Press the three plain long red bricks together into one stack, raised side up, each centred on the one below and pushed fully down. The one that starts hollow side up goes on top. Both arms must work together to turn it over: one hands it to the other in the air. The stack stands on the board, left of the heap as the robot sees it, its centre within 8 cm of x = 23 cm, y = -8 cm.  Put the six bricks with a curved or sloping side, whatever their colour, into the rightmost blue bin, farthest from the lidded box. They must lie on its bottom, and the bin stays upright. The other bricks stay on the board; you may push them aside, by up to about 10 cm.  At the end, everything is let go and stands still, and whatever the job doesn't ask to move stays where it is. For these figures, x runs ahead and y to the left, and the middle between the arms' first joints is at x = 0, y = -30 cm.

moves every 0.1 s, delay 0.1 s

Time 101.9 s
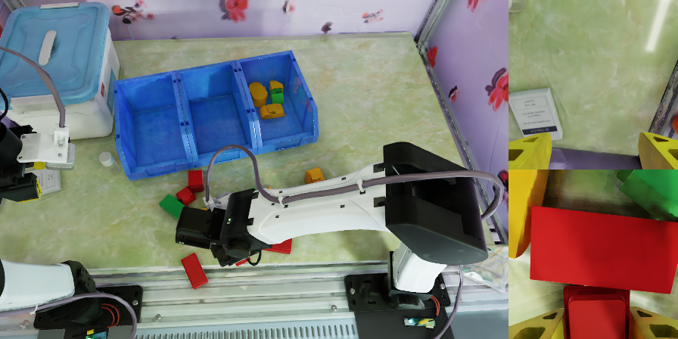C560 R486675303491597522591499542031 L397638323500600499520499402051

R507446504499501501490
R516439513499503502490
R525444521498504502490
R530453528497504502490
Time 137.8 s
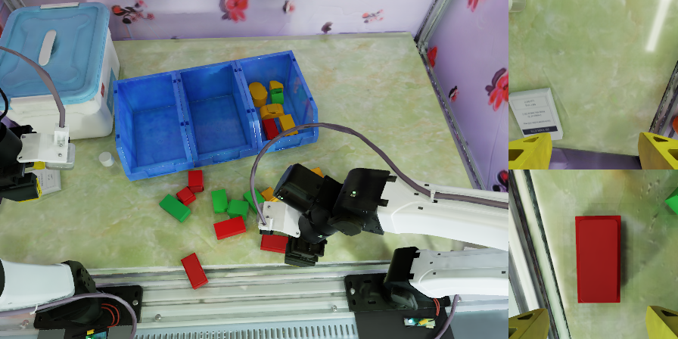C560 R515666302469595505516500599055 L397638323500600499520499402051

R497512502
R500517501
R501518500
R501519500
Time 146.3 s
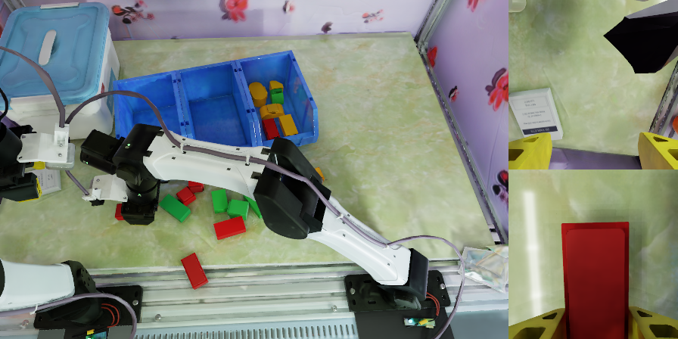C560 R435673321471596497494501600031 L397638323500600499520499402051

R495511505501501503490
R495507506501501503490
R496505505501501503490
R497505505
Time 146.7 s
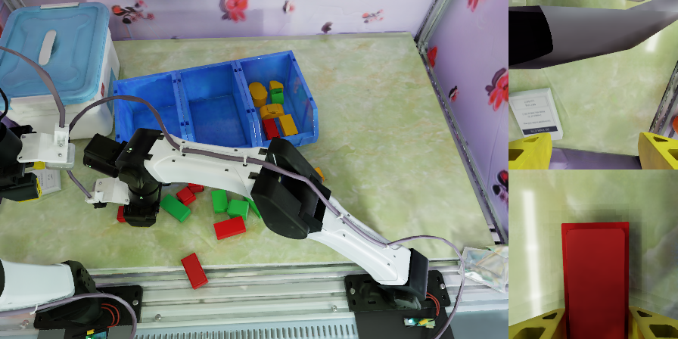C560 R434674321470595497494501600031 L397638323500600499520499402051

R498506504
R498504504
R498504504
R498501504500501502515
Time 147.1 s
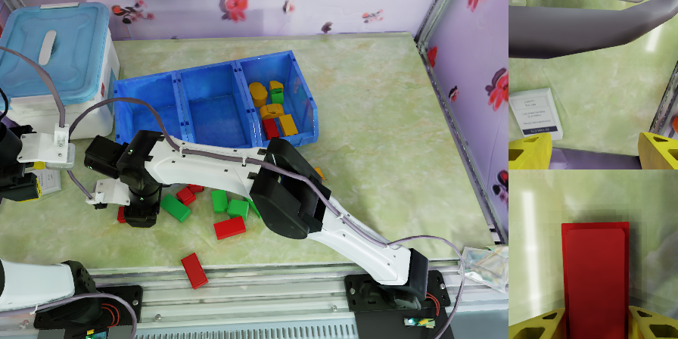C560 R434676321470595498494501600031 L397638323500600499520499402051

R500500503500501501515
R501500501500500500513
R500498501
R499496502
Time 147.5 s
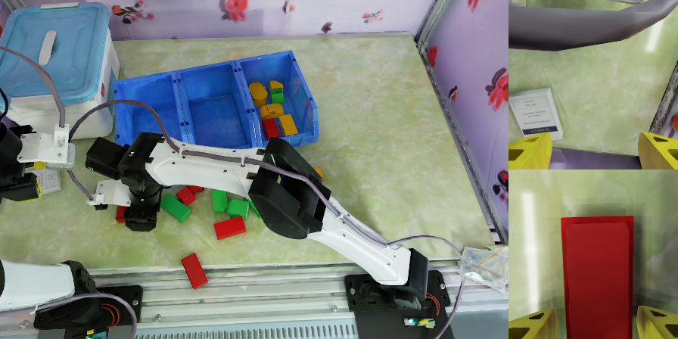C560 R434677321469595497494501600044 L397638323500600499520499402051

R499496502
R499496502
R499496502
R499496501
R499496501
R499490501
R499483501
R499470501
R500458501
R511456499499506500500
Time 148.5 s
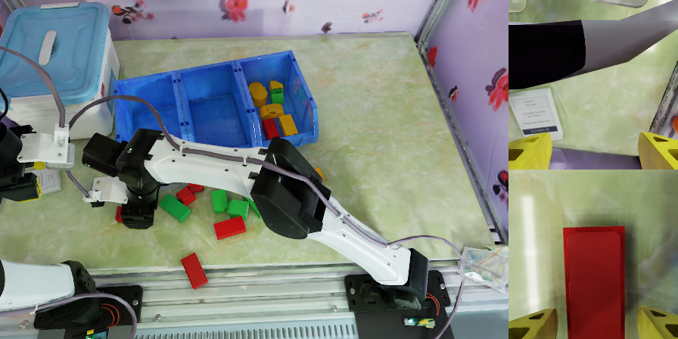C560 R432672322467594498494500600044 L397638323500600499520499402051

R525463496498512498500
R541475494497517496500
R546473495498521498500
R543472500501524501500
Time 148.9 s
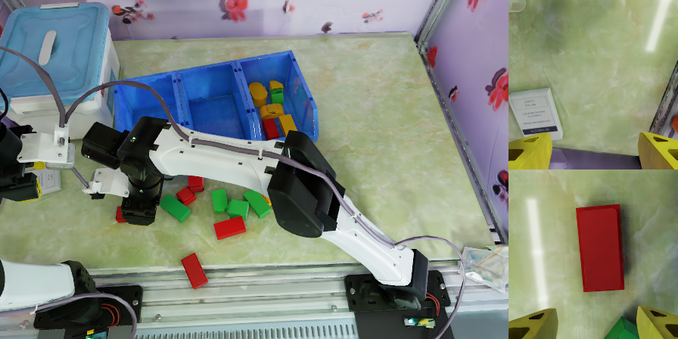C560 R440665320470595498502503600044 L397638323500600499520499402051

R536473505503526505500
R534478506503526505500 L505500496500502500500
R535482506503526504500 L511500493500504500500
R535484507503526502500 L522502487501509500500
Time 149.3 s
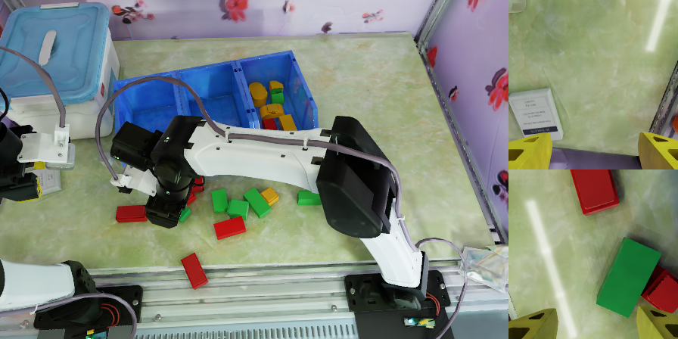C560 R454660318470595502523505597044 L398638323500600499519499402051

R537485507502527502500 L529505482502513500500
R539487506502527501500 L534508479502515500500
R541488505501527500500 L534510479502516500500
R541489505501527499506 L534511480501516500500
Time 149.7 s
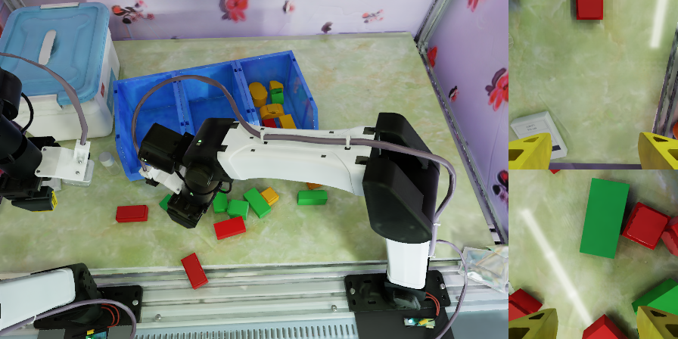C560 R468657317473596508546506588044 L409640317500600501499501400051

R542491505501527498506 L533512482502515500500
R545493504500527497508 L533511483502515500500
R547494503500526496506 L532512483502515500500
R550495502499526494510 L532512485503514500500
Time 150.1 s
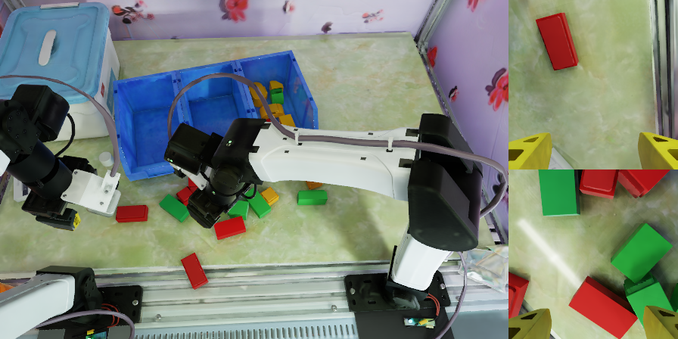C560 R478656317475596511563508577053 L420643311500600501479501402051

R552497500498526492508 L532512485503514500500
R555499499496526491511 L532512486503514500500
R557500497495526490507 L532512487503513501500
R557501496495525489508 L532512488503513501500
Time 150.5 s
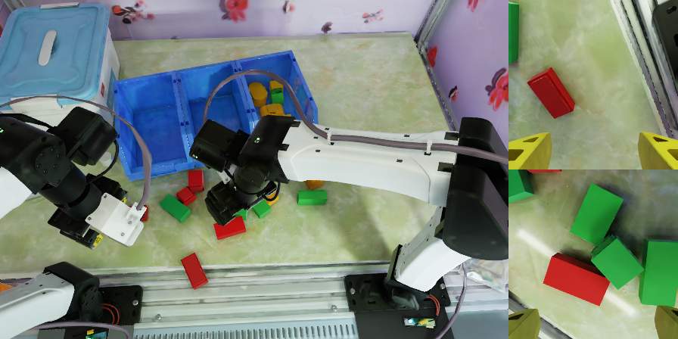C560 R489655318479597512579509561067 L432646304501600501457501410051

R554501495495524489505 L533512489503513501500
R550501495495521489500 L533513489503513501500
R548502494495520489500 L534514489502514501500
R544501494495517489500 L535514489502514500508
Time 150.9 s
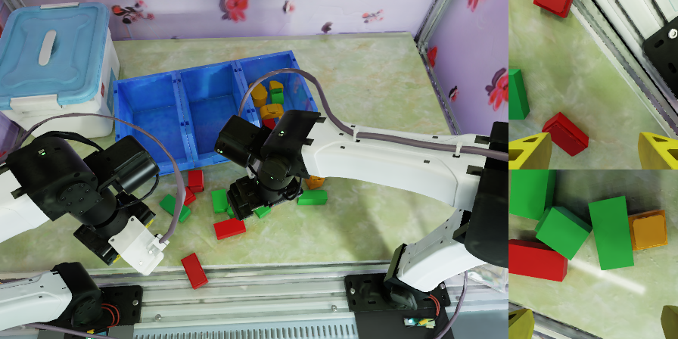C560 R502655319488599510591507540073 L444649296501600501435501424051

R541501493496515489500 L536514490502515500508
R535501493497511491500 L537515489502516500508
R532501492497508492500 L538515489502517499500
R526500493498506493500 L537515490501517498500
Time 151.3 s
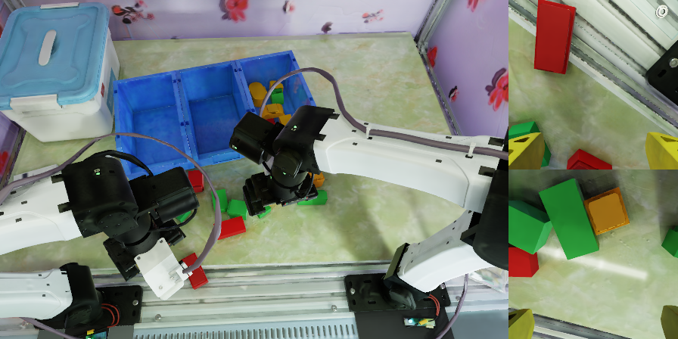C560 R509656318493599507595505530073 L454654290497600499420497440062

R521499493499504493500 L535514492501516497500
R518500493499503494500 L528509496501511496500
R517500493499503494500 L523511498501508496500
R517500493499503494500 L520513499501505496500
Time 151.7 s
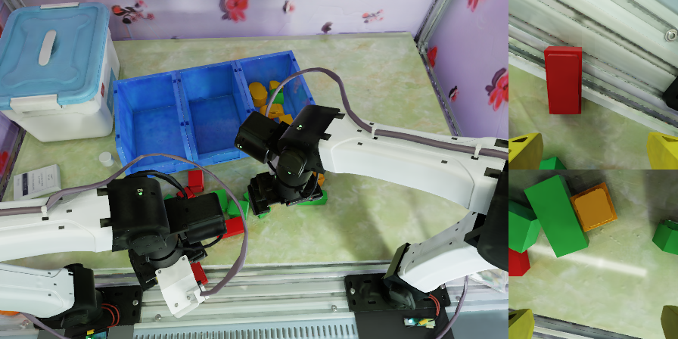C560 R510656318493600507596505529073 L461658288496600499414496450062

R516499494499502494500 L517514498501504497500
R514499495499502494500 L512516499501503498500
R511500497500501495500 L507516500
R507500499500501497500 L505515501
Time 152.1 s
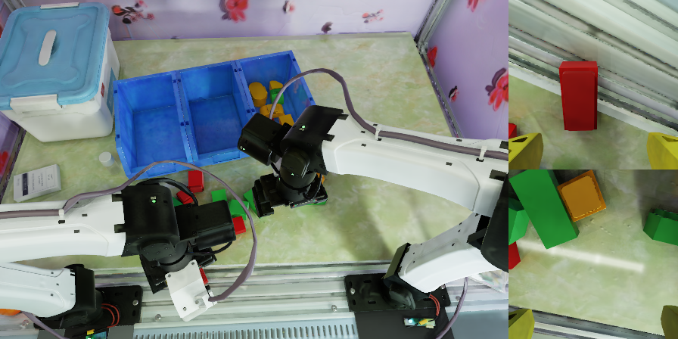C560 R513656317496600506596502527073 L464661287497600499412497453062

R504500500 L504514501
L504513501
L504514501
L504512501
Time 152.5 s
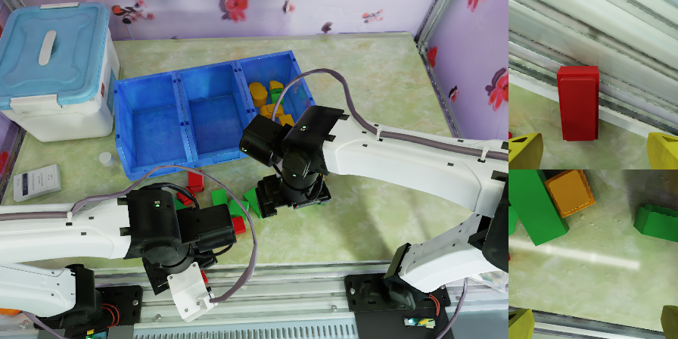C560 R514656317498600506596500526073 L464665287498600499412498453062

L504510501
L504507501
L503506501
L502506500
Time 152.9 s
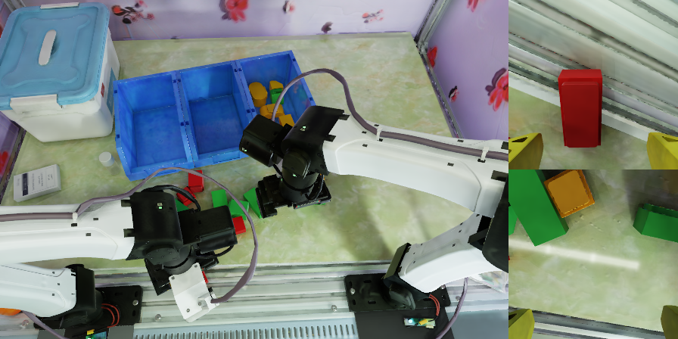C560 R514656317499600506596500526073 L465666287498600499412498453062

L501506500
L501504500
L501502501
hold
